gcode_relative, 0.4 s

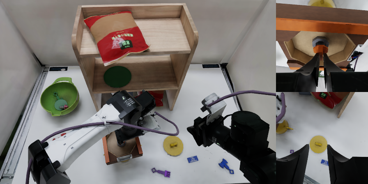R 236 -192 281, 74 45 -51, 52 -85 0, 35. L 226 62 174, 1 -2 -100, -94 -33 0, 7. Camera 0 11 831, 56 -2 -83, -1 -100 2

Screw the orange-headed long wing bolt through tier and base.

T1 G91 G1 X0.0 Y0.0 Z0.0 A0.0 B0.0 C0.0 S35.8
T2 G91 G1 X-0.8 Y-1.0 Z-0.5 A0.6 B-0.6 C-33.3 S0.0
